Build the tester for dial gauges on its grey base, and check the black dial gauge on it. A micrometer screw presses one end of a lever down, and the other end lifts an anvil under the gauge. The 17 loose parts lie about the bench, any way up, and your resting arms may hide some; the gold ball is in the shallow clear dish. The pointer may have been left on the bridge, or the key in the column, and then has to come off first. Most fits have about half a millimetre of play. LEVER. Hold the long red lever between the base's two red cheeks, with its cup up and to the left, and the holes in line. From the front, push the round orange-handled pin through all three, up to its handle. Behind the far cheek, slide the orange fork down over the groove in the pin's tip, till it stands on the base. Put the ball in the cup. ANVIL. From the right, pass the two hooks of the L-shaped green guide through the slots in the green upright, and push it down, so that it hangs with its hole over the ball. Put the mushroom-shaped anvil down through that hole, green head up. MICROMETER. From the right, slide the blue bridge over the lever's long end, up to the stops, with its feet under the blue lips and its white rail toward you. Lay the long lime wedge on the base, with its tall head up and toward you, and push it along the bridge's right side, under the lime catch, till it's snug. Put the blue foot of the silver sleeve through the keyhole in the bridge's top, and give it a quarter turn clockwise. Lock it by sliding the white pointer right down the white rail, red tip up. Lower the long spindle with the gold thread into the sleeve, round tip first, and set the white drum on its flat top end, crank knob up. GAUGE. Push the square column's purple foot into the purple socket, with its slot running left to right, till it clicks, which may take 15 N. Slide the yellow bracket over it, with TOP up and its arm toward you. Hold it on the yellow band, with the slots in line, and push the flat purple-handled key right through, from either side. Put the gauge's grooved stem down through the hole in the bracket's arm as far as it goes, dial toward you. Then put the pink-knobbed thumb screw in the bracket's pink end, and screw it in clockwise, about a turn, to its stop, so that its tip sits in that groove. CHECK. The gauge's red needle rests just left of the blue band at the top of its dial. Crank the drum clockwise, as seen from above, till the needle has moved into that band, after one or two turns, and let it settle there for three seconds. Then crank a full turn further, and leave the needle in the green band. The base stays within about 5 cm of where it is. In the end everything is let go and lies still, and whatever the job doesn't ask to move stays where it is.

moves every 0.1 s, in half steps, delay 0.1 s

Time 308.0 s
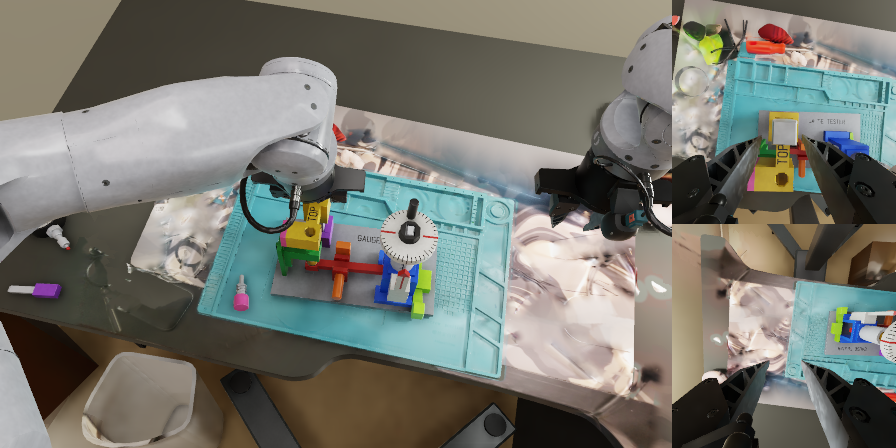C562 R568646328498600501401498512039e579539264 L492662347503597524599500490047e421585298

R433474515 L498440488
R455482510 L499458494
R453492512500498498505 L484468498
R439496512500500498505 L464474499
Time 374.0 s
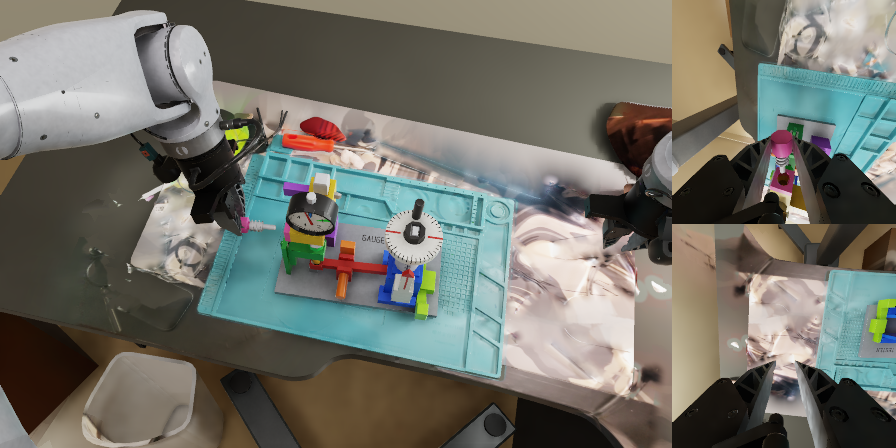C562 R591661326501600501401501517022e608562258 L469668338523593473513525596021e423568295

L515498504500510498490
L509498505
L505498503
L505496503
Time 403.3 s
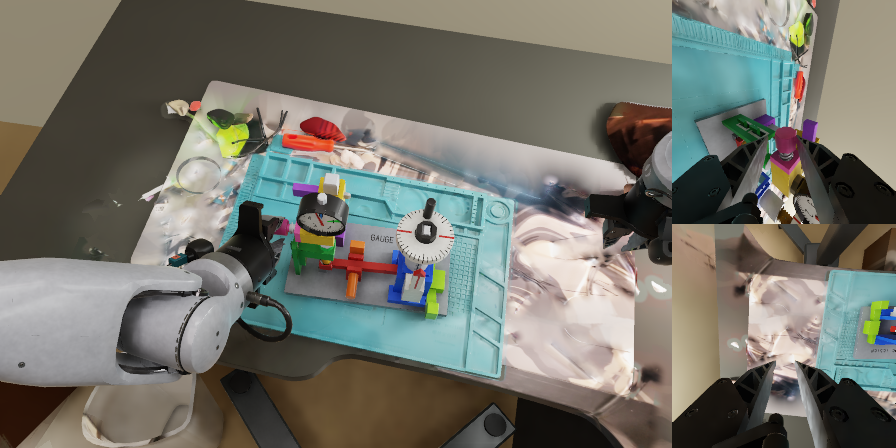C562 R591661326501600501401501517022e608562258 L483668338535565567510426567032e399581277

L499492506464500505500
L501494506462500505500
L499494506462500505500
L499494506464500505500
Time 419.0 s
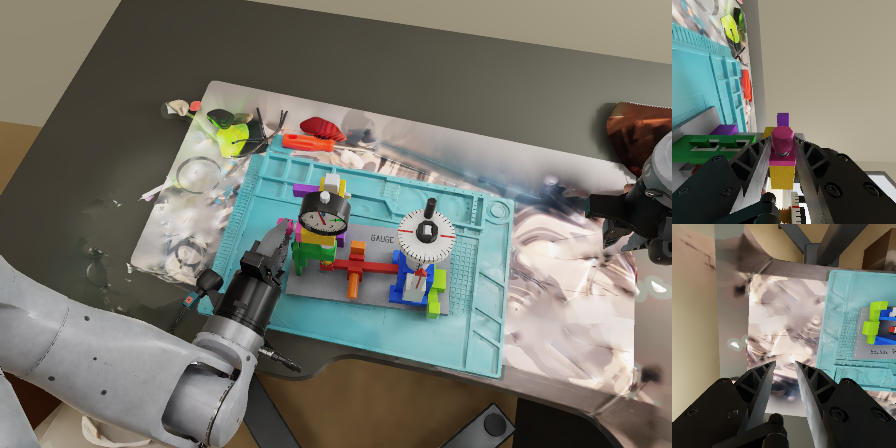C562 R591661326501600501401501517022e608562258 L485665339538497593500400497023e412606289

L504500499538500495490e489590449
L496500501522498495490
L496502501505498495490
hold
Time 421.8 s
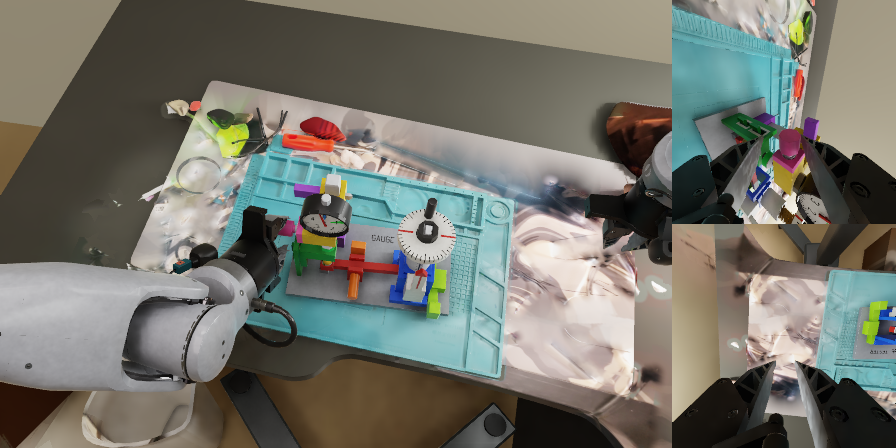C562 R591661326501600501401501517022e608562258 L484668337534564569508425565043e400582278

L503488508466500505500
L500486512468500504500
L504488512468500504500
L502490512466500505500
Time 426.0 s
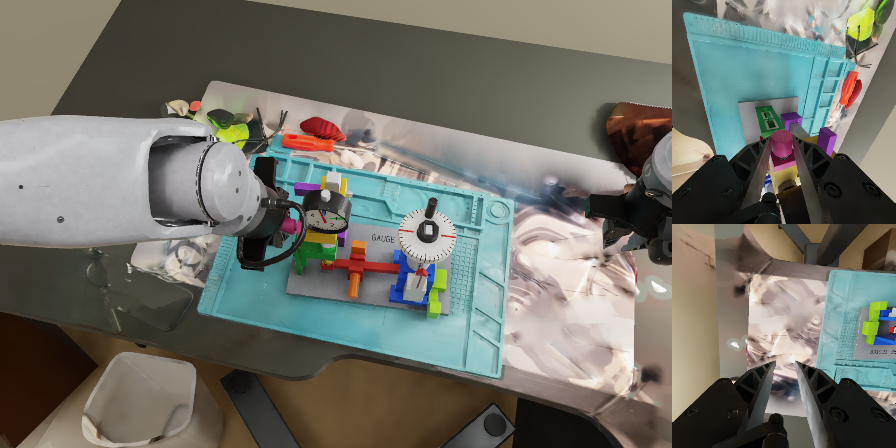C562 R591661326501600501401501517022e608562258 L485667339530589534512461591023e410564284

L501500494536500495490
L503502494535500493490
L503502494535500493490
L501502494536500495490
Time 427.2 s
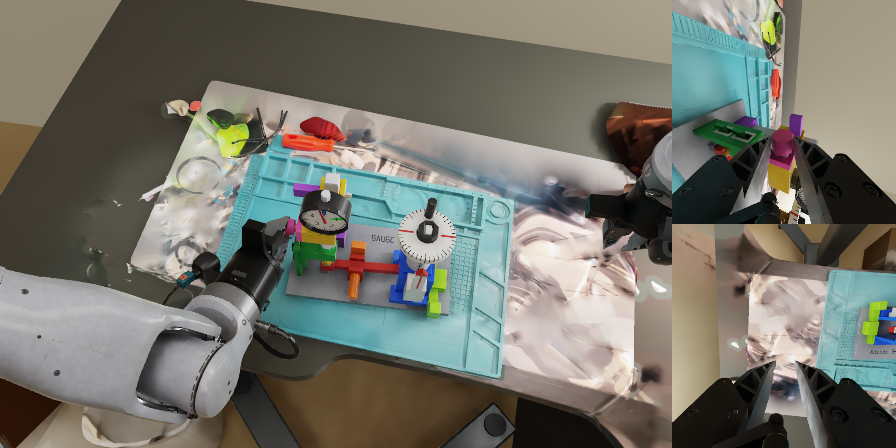C562 R591661326501600501401501517022e608562258 L485665339536531588505405531023e407590287

L504502497538500495490e527564519
L504502499538502495490
L504502497538502495490
L504502499538500495490
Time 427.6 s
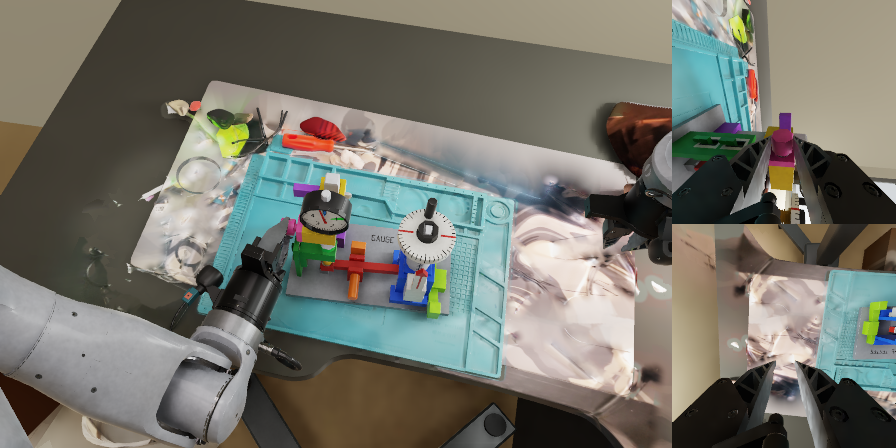C562 R591661326501600501401501517022e608562258 L485665339538504593501400504023e411603288

L504502499537500493490e509578481
L504502497538500495490e494586456
L496502499522498497490
L496504501506498497490
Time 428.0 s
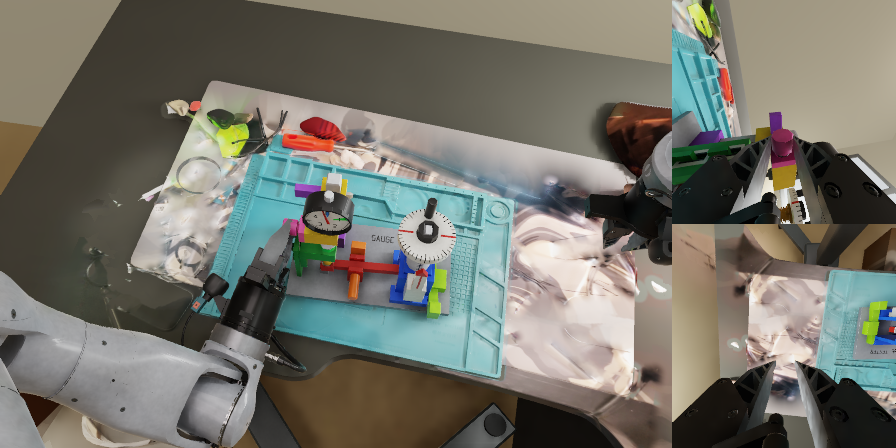C562 R591661326501600501401501517022e608562258 L486665339538481591498402481023e413615286

hold
hold
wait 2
L500500500500500500522
L500500500500500500522
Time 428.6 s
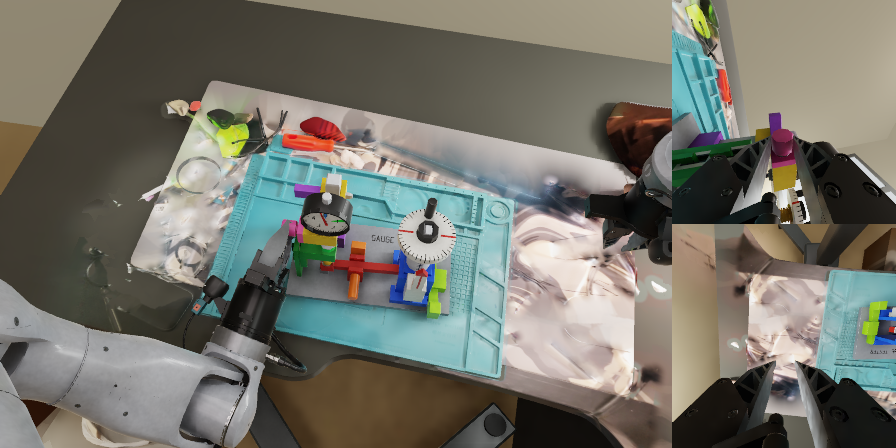C562 R591661326501600501401501517022e608562258 L486665339537481591498402480025e413617284

L500500500500500500518
hold
hold
hold
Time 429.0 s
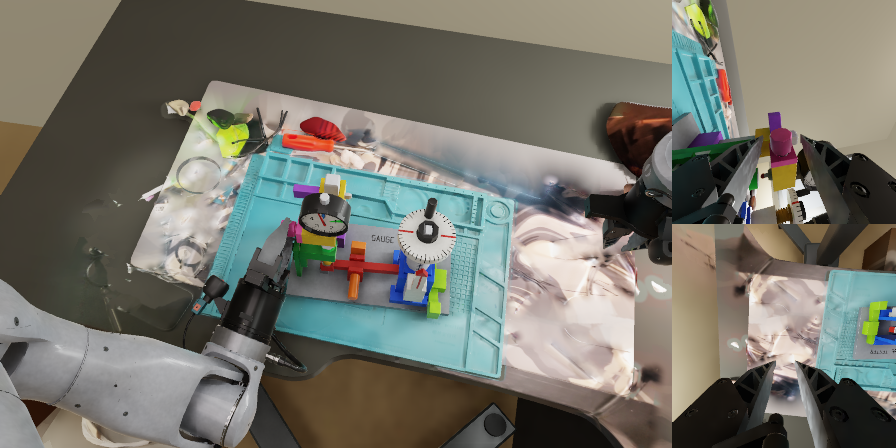C562 R591661326501600501401501517022e608562258 L486665339537481591498402480043e411615284

hold
L500500498486510504500
L499502496473520506500
L494498497469522506500
L496494499471522506500
L496494501470522504500e482410504
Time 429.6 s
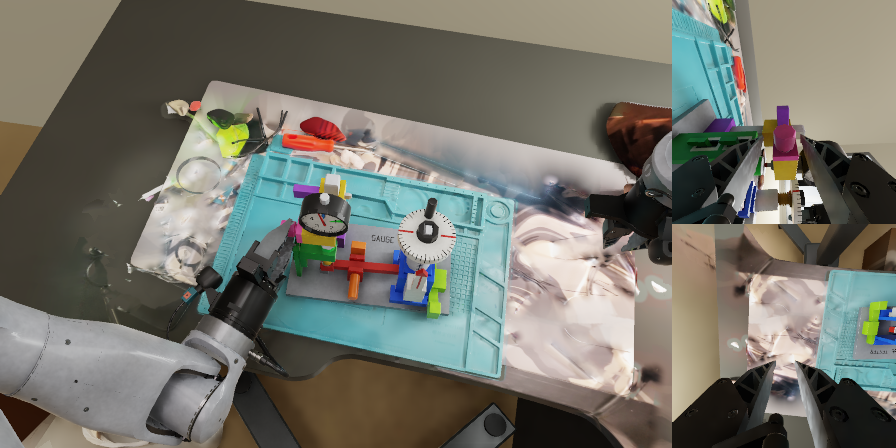C562 R591661326501600501401501517022e608562258 L487666338552502585500400502043e407603284

L494494503470522502500e491410507
L496494503470524502500
L496492503472522500500
L494492503471520498500e504426499
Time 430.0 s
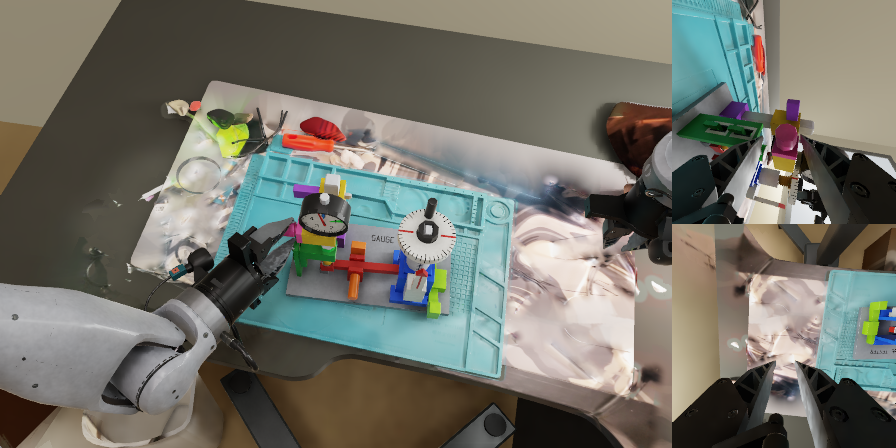C562 R591661326501600501401501517022e608562258 L487666337566521572503403526043e405587284

L494492503471520498500e520426511
L496494503470522500500
L495496505469522498500
L495494507486512498460e520466511
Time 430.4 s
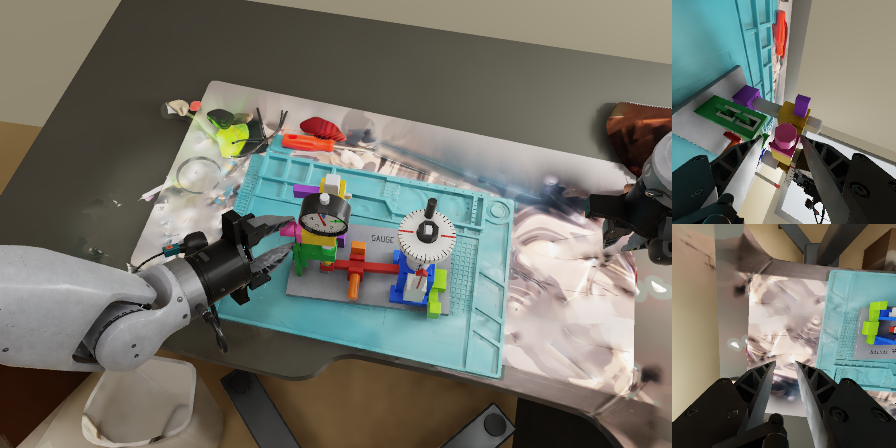C562 R591661326501600501401501517022e608562258 L487666336577534554506412547043e406576284

L493498509498502500460e518484514
L498504498498500502470
L498502500500500500479
L498502500500500500479
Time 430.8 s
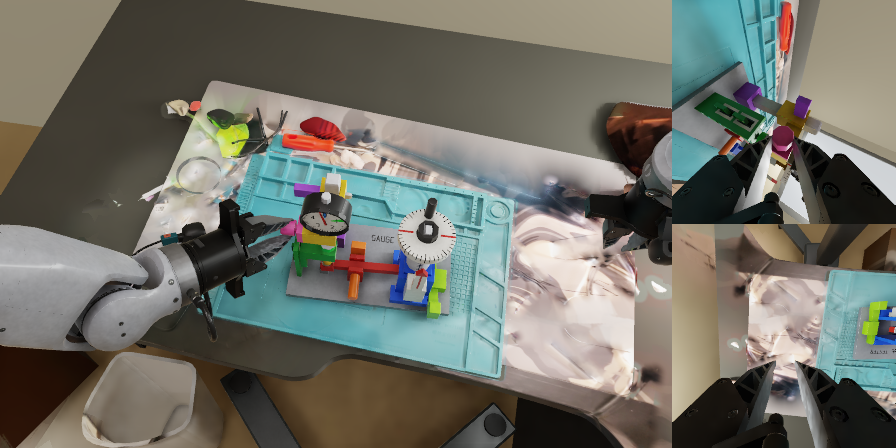C562 R591661326501600501401501517022e608562258 L486665337578534553506412548021e408573285

L498502500500500500479
hold
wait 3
L502500498516500500490
L503500494530500498490
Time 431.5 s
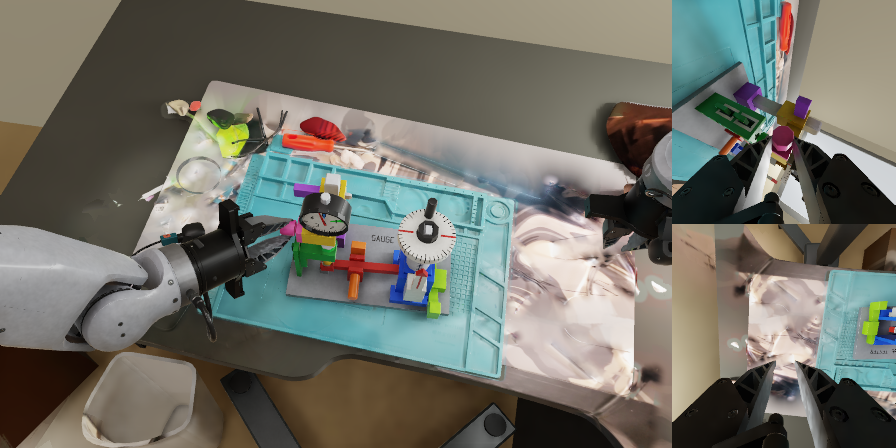C562 R591661326501600501401501517022e608562258 L486665337578532554507410543021e409575287

L503502492533500493490e527538533
L503502495535500493490e538540543
L505506495536502495490
L505504495536500495490
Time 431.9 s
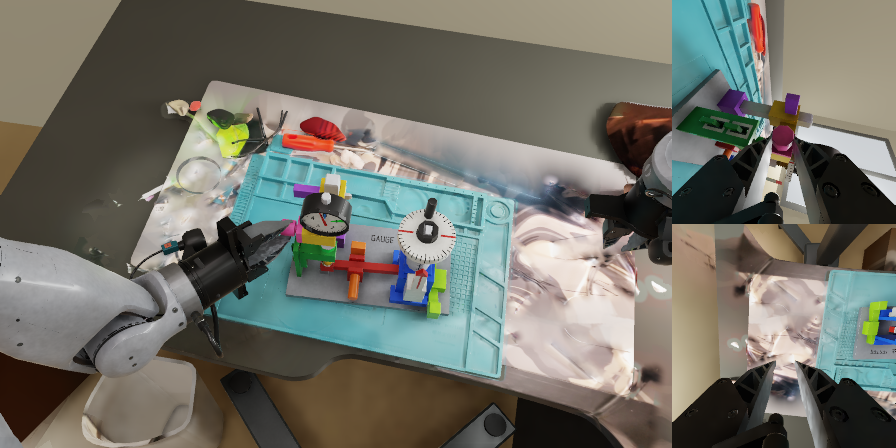C562 R591661326501600501401501517022e608562258 L486665337578514561503402518021e412581291

L500500500500500500490
L500500500500500500490
L498496500508500501490
hold
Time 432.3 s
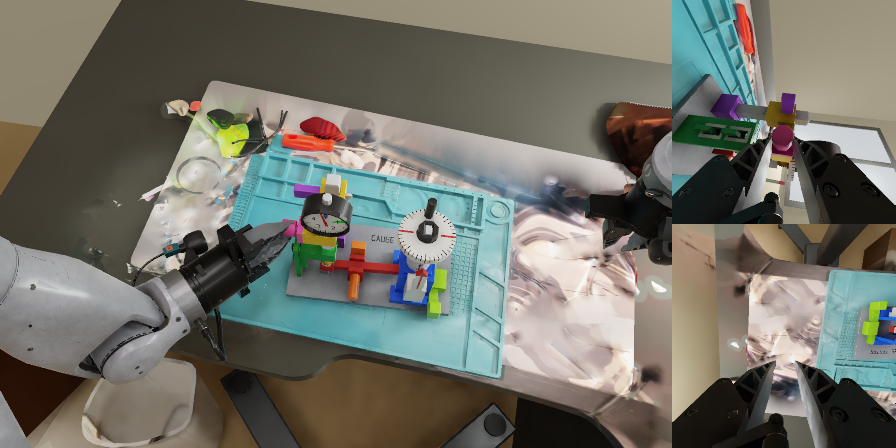C562 R591661326501600501401501517022e608562258 L486665337578509562502401512021e413585292

hold
hold
L500498500500500500514
L500498500500500500512
L500498500500500500510
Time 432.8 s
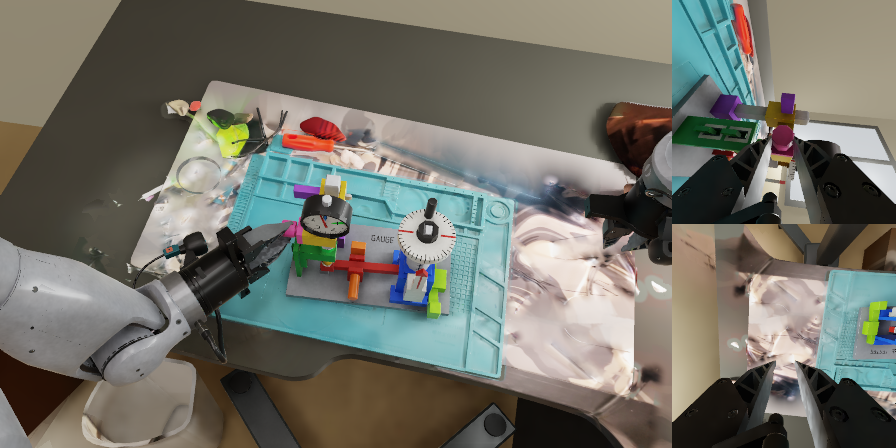C562 R591661326501600501401501517022e608562258 L487665337578509562502401512031e413585292

hold
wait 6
R478480505496508503500 L488498489
R455462510493516505500 L475496479
R446450520494518503500 L468498476e516486512
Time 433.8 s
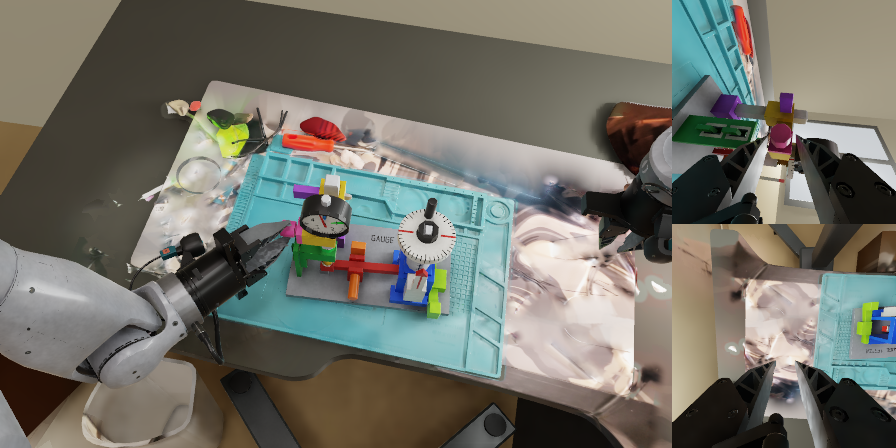C562 R586657326497600498403498523022e605560259 L484665335578509562502401512032e414584293

R466466515496512501500 L480498485e525490517
R465468513496512501500 L475502491490500501500
R453464512492518503500 L461502495482500502500
R444456518492520503500 L449502497480498505500e512462502
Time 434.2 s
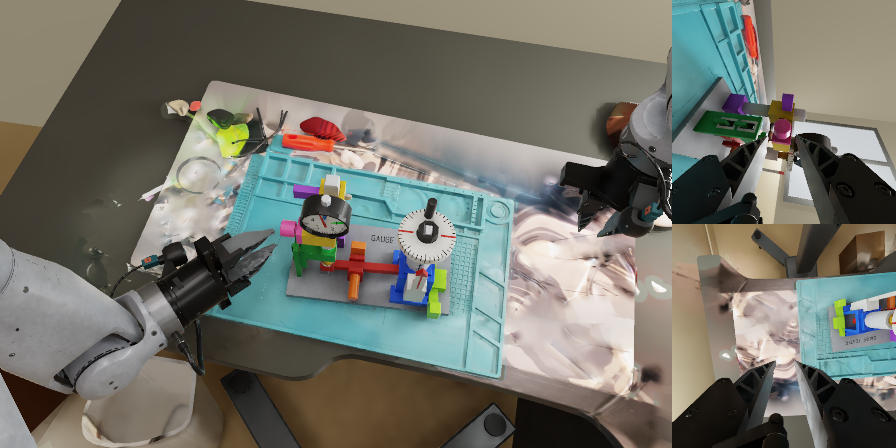C562 R577650328494600494406496535022e598554264 L478665332578514561503402519032e416580294

R465472513496512501500 L466500501490498503500e519476509
R461480513494514501508 L473502506486500504500
R445480514491522505508 L465506511476500503500
R440478518492520503505e469504526 L460504516475500506500
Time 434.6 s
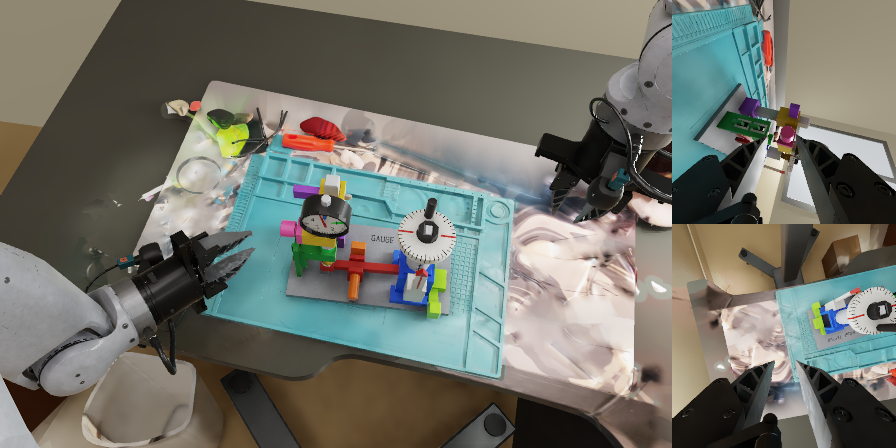C562 R567645330489599489412496548029e590552268 L471666332577524559504405532032e418574294

R438482517490520503500e473510526 L460504518476500505500e525462505
R429482516489522508500 L460502520475498506500e531466508
R435484515491522505500 L464506515477500507500
R436494517491522505500 L478504513477500507509
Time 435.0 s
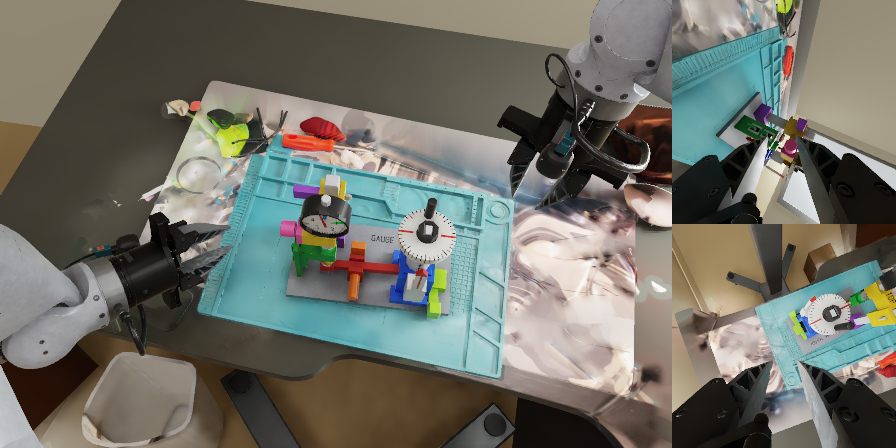C562 R554641333484597484421497562029e584553273 L463667335576537553507413550032e423567295

R430502518491524505500 L487504512473500506509
R435508515491520505500 L495502511476500505505
R435512513491520505500 L498502512476500505511
R431516514489524508500 L503504510475500506511
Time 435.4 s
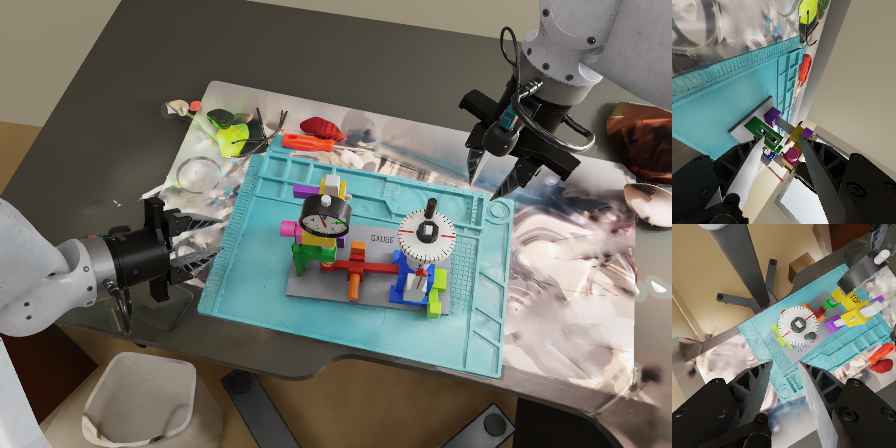C562 R541641336476595481433498574029e578556278 L461669336574549545509425566044e429562296

R433516513489520506500 L505502509477500507507
R465510507494510503500 L505506507471500506500
R486504502 L505508509465500507500
L510508511463502509500e558492512
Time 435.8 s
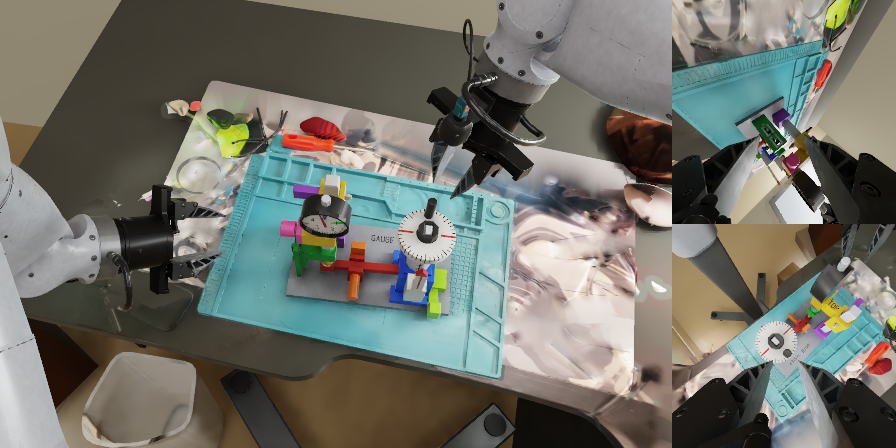C562 R533643338472594479440500580029e573559282 L462670338572561534510443581051e437559298

Re488492500 L513510506463502509500e514486496
Re488490500 L535504507464500505500
L560500508464500503500
L569502503466502505500e531494504
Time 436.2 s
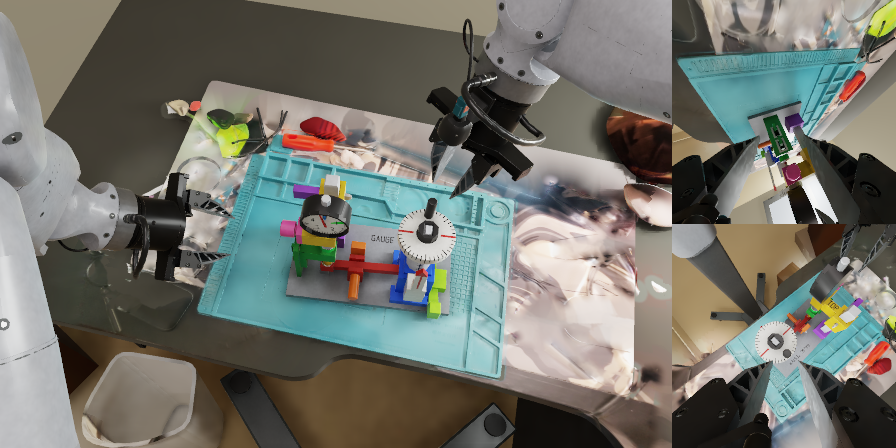C562 R533643338472594479440500580029e572558282 L467672338567572515512469594051e443557299

L563504499472502504500e506496499
L553500503478502501500
L533496506490502499500
L525500505492500501500e473502496
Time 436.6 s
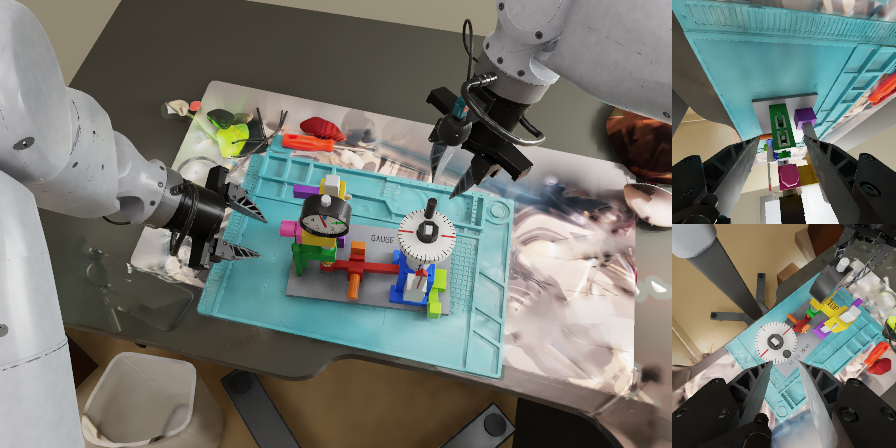C562 R533643338472594479440500580029e572558282 L476673338566575502514485598051e445557299

L524502501488500502500e467504494
Re488492500 L531494506490500497500
Re486492500 L525498507492500499500
L518502502494500501500
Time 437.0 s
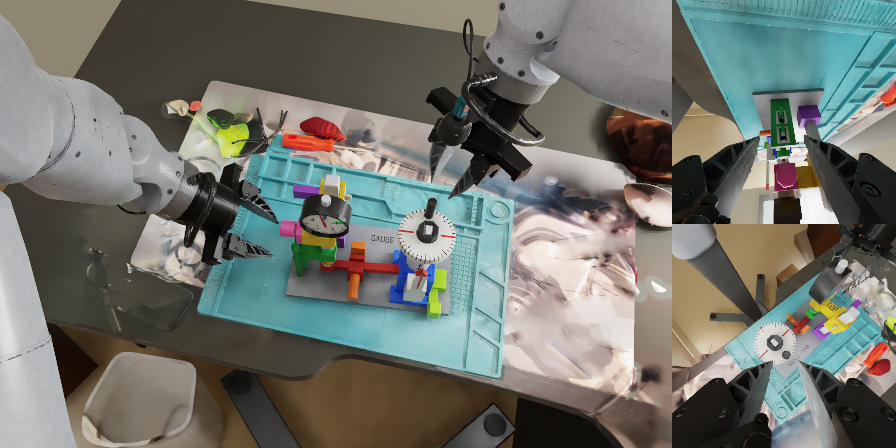C562 R533643338472594479440500580029e571558282 L480674337564576496514494599051e442558299

L516500502494500501500e490504499
L516500502e488506500
L517498504496500499500
L514502500494500501500
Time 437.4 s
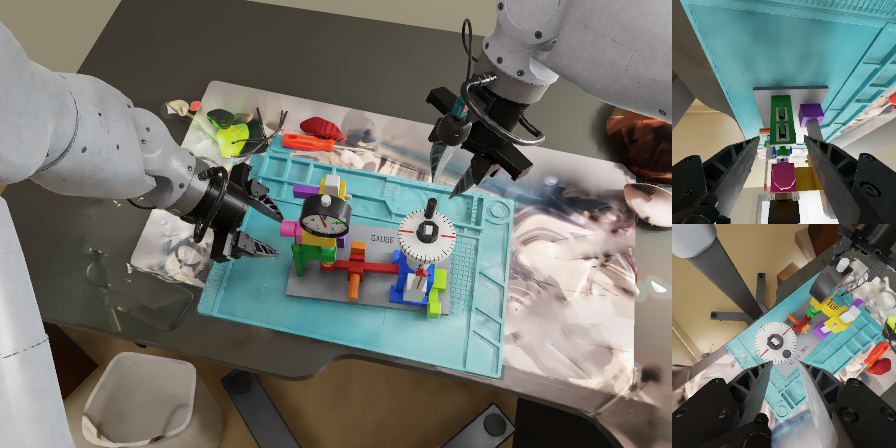C562 R533643338472594479440500580029e571557281 L483674337564577493514498599051e441559299

L512500502
L510500501
L506500501
L504500501
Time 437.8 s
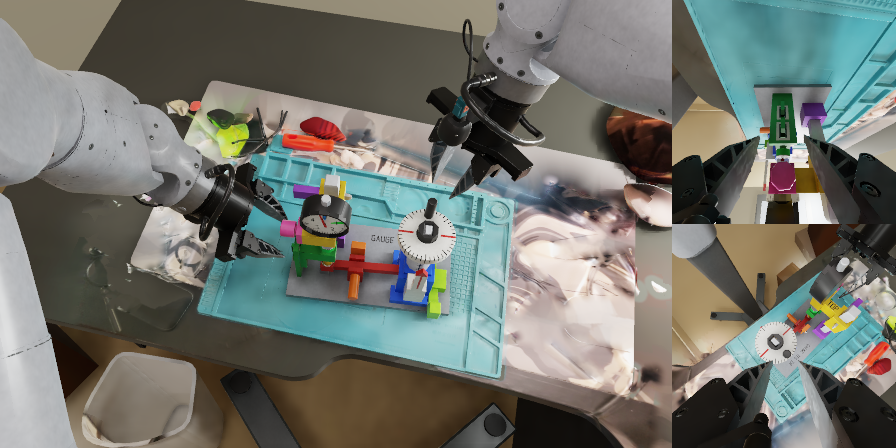C562 R533643338472594479440500580029e570557281 L484674337563577492514499599051e442559299

L504500501
L504500501
L504500501
hold
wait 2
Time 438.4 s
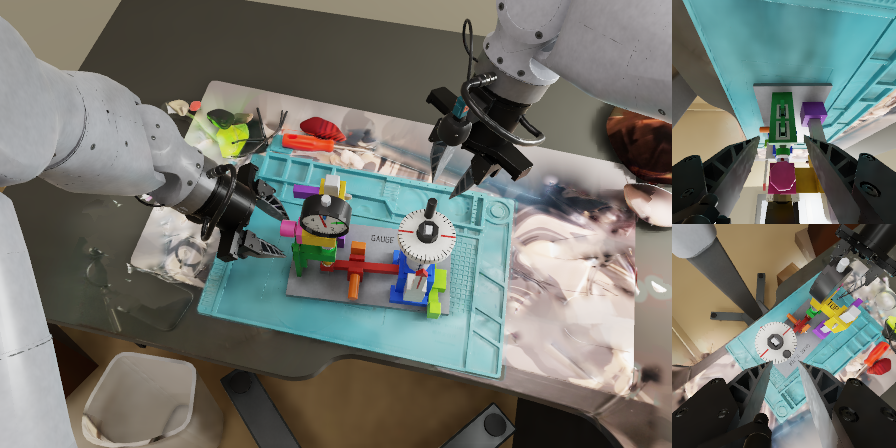C562 R533643338472594479440500580029e570557282 L484674337564577492514499599051e442559299

hold
R496516499 L508508501
R494530497 L514516500
R495534493 L516518496
R497522494 L510512497
R497518494 L508510497
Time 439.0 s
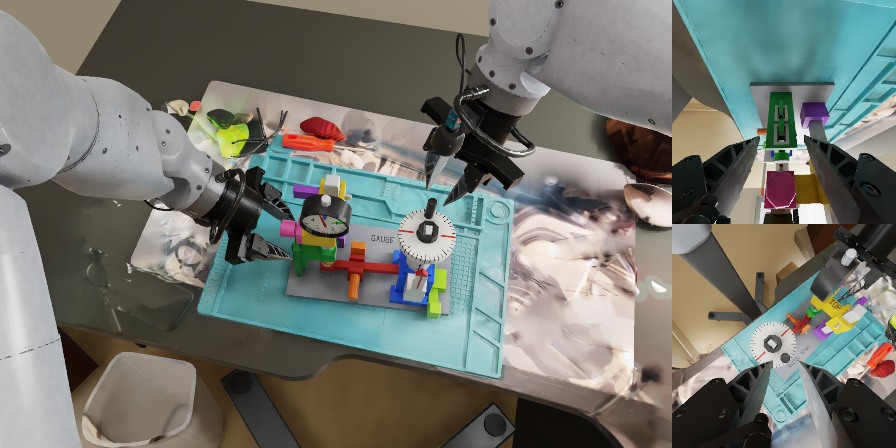C562 R531648338472594480440499580029e570558282 L487677337564577492514499599051e443561300

R497518494 L506510499
R497518494 L506508499
R497514496 L506506499
R499514496 L506506499
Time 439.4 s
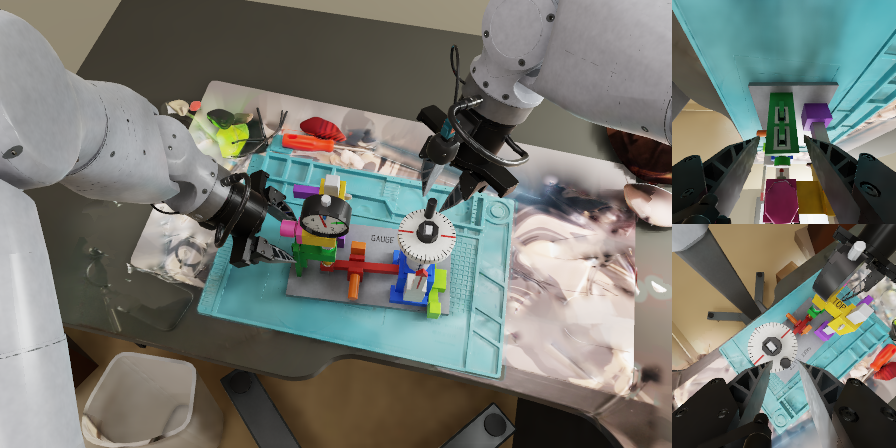C562 R530650337471594480440499580029e570559283 L488678337564577492514499599051e444562301

R499514496 L506506497
R499514496 L504506499
R497512496 L504506499
R500508498500500498471 L502504500498500500460
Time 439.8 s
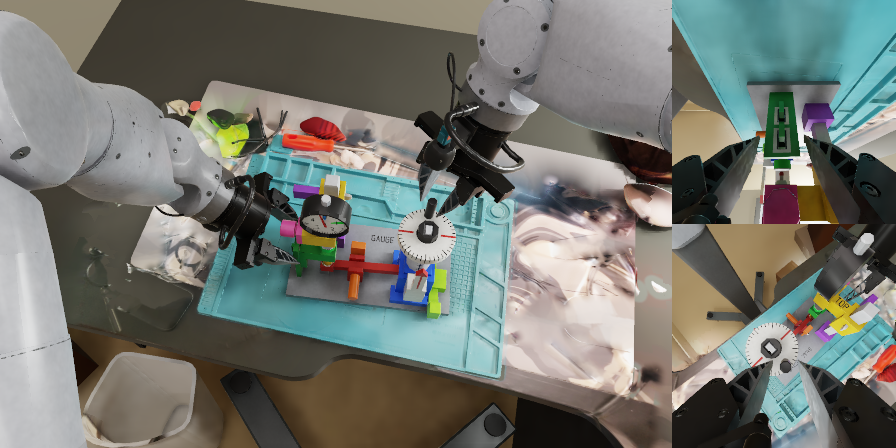C562 R530653336471594480440499580029e569560283 L489679337564577492514499599051e445563301

R502504498500500498471 L502500498498500500460
R502502500500500500484 L500500498500500500462
R502502500500500500489 L500500500500500500465
R502502500500500500489 L500500500500500500465
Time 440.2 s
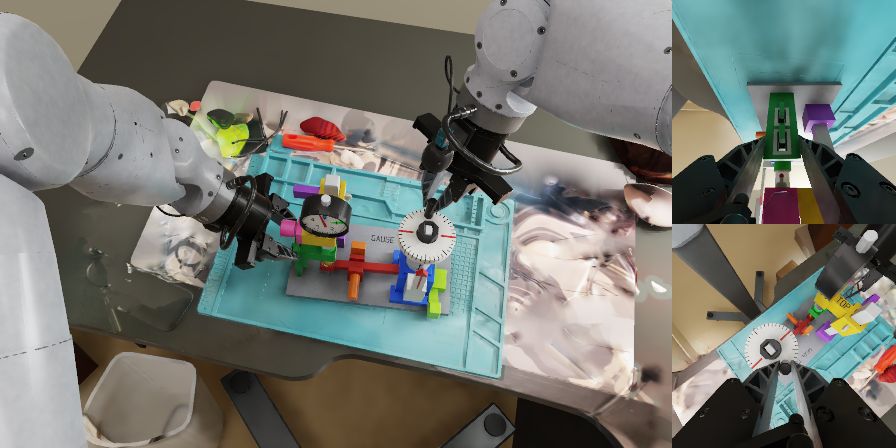C562 R530653336472594480440499580012e569560283 L489680337563577491514500599036e445563302

R502502500500500500489 L500500500500500500465
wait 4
R504500497
R508498497
R510496497
R512494496
R512494498
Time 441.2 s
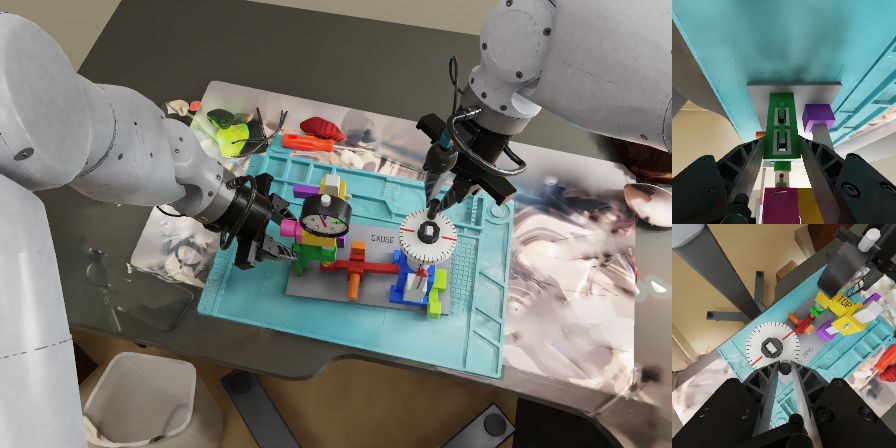C562 R531653336472594480440499580012e570559283 L489680337563577491514500599036e445563302

R510494499
R508494497
R509494495
R509496495
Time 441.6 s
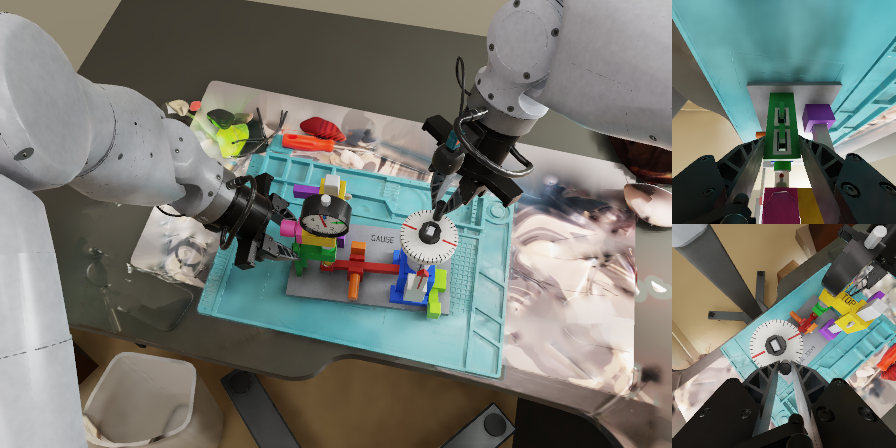C562 R533652335472594480440499580012e571559282 L489680337563577491514500599036e445563302

R509496495
R509496495
R507496493
R507496491
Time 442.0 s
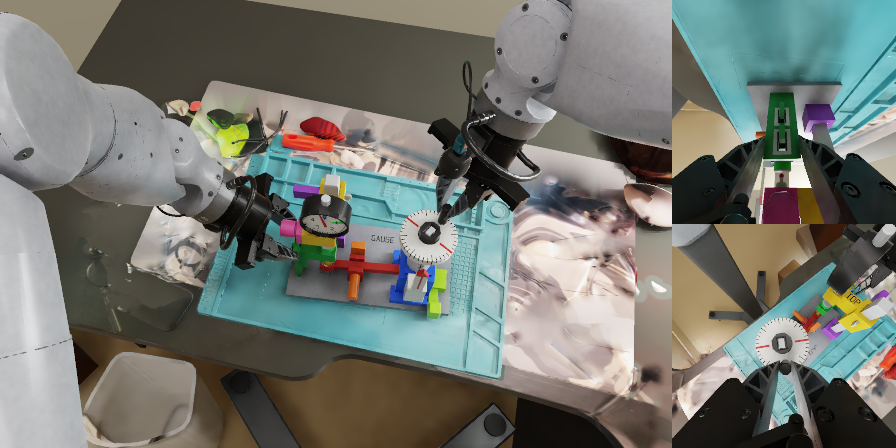C562 R534652334472594480440499580012e573558281 L489680337563577491514500599036e445563302

R505496491
R505496491
R505498491
R505498491
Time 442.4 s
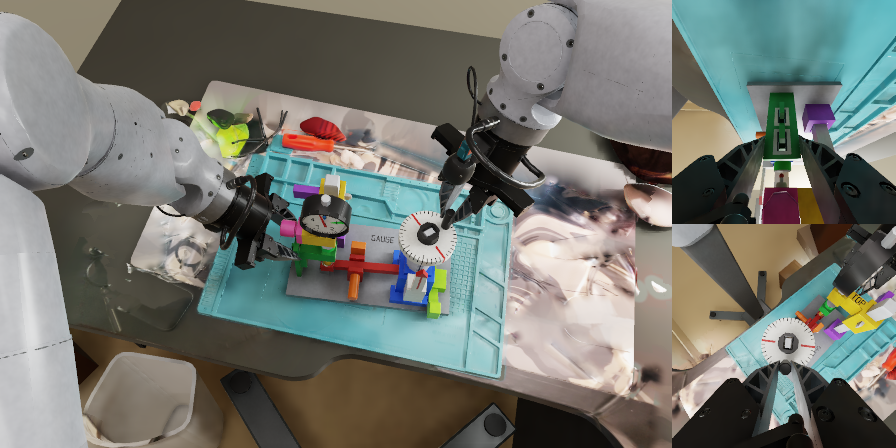C562 R535653332472594480440499580012e574556280 L489680337563577491514500599036e445563302

R503496490
R501496490
R501496490
R501496492
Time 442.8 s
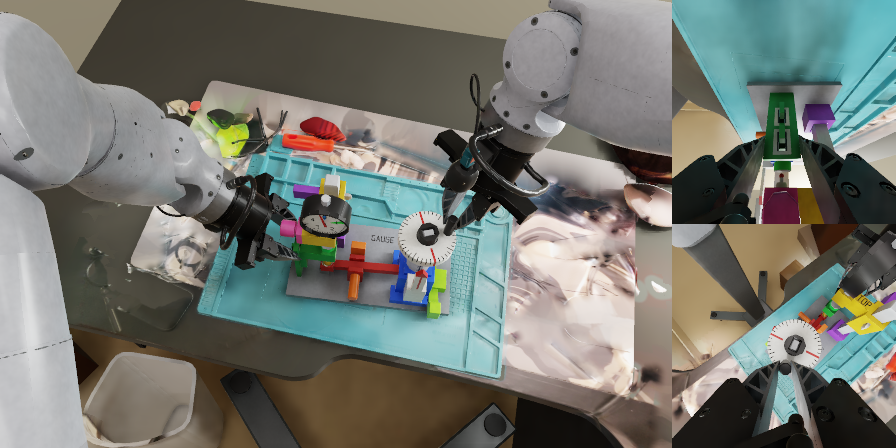C562 R536653329472594480440500580012e575555279 L489680337563577491514500599036e445563302

R499496492
R499496490
R497496490
R497496490
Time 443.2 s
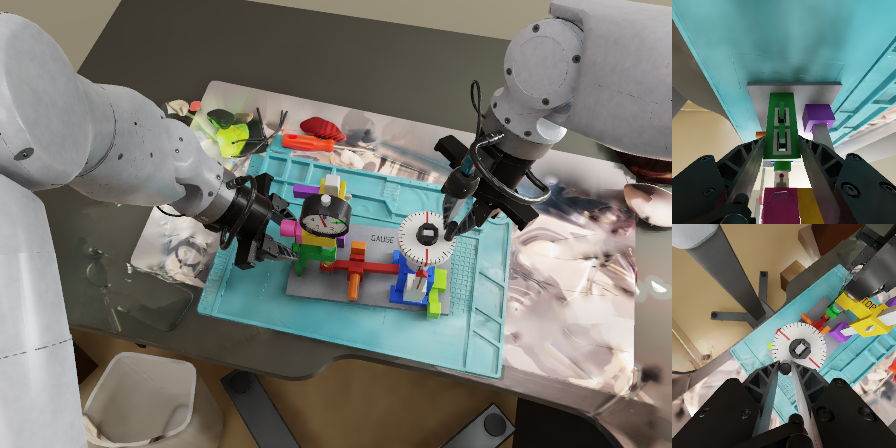C562 R535653327472594480440500580012e575554278 L489680337563577491514500599036e445563302

R495496491
R497496494
R495496497
R493496495
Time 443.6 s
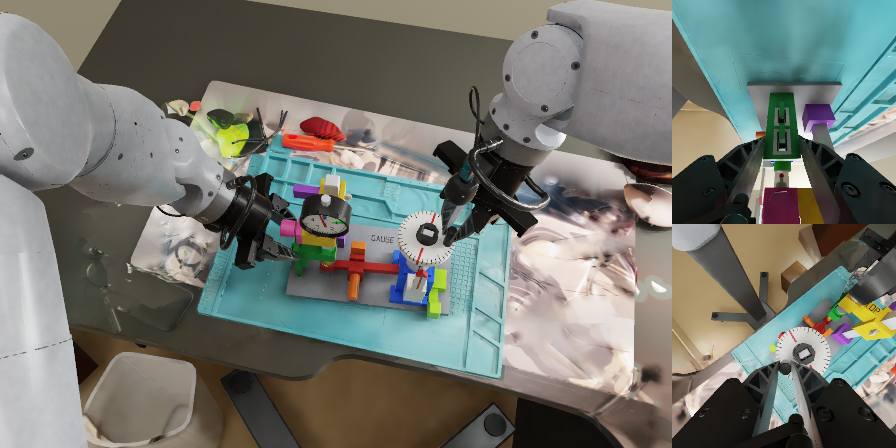C562 R535653326472594479440500580012e576553277 L489680337563577491514500599036e445563302

R491496493
R491496493
R491496493
R489496493
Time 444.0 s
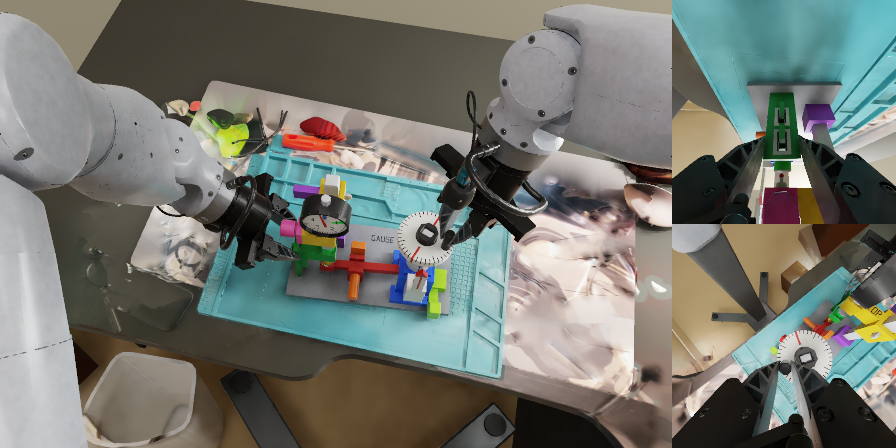C562 R534653324472594480440500580012e575552277 L489680337563577491514500599036e445563302

R487496494
R485496494
R485496494
R485496494
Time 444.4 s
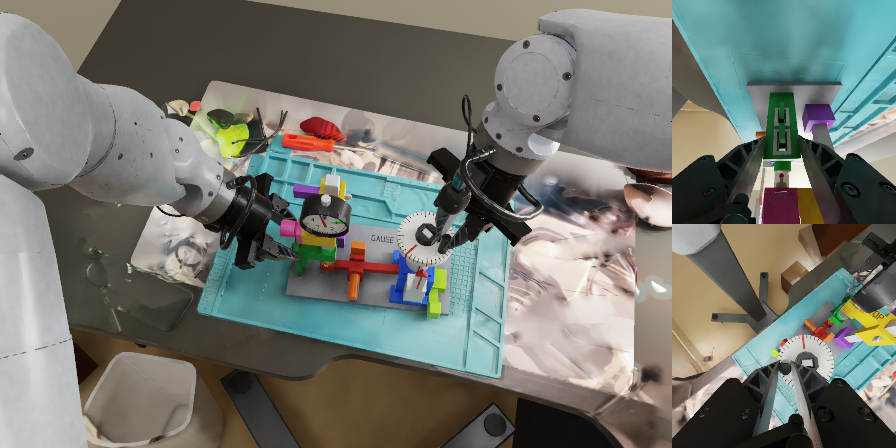C562 R533653323472594480440500580012e575551276 L489680337563577491514500599036e445563302

R483496496
R482496498
R482496498
R482496498
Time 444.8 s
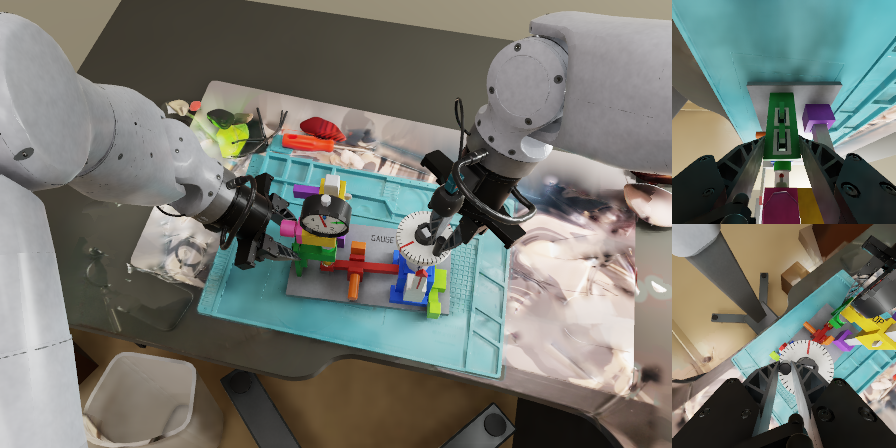C562 R531653323473594480440500580012e574551277 L489680337563577491514500599036e445563302

R482496498
R482496500e502504502
R482496500e503506504
R482496502
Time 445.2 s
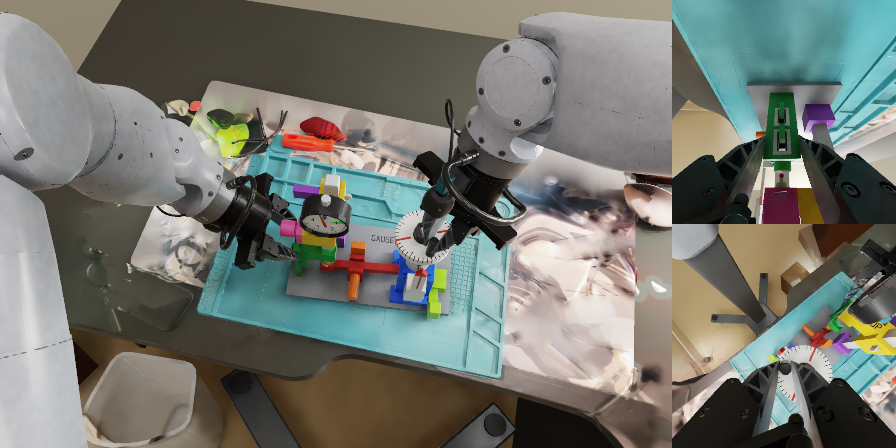C562 R528653322473594480440500580012e574551277 L489680337563577491514500599036e445563302

R484496504
R482496504
R483496506
R483496508
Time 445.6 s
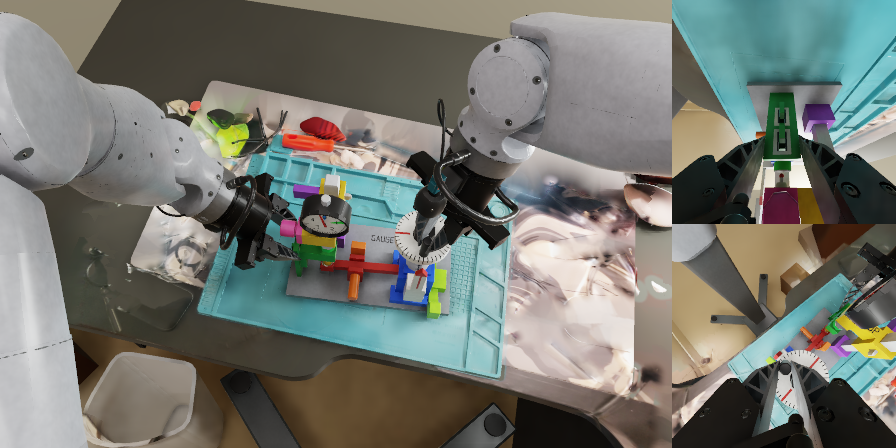C562 R526654323473594479440500580012e573552278 L489680337563577491514500599036e445563302

R485496510
R485496510
R485496510
R487496508
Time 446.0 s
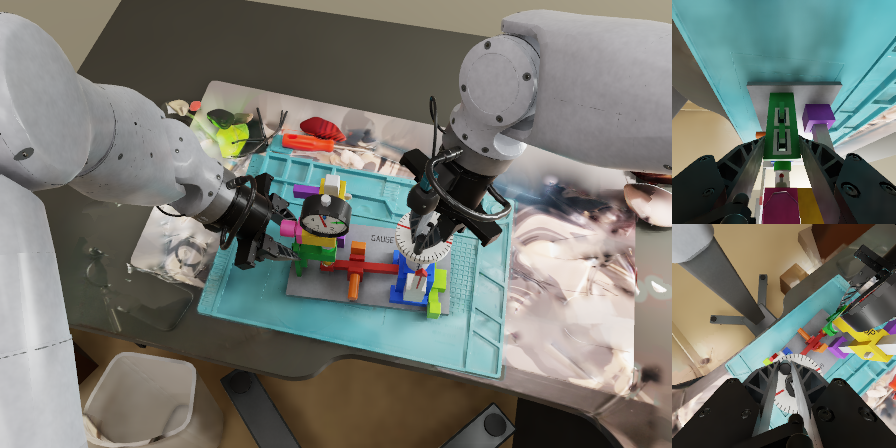C562 R525654324473594479440500580012e572553279 L489680337563577491514500599036e445563302

R489496510
R489496512
R488496514
R488496514
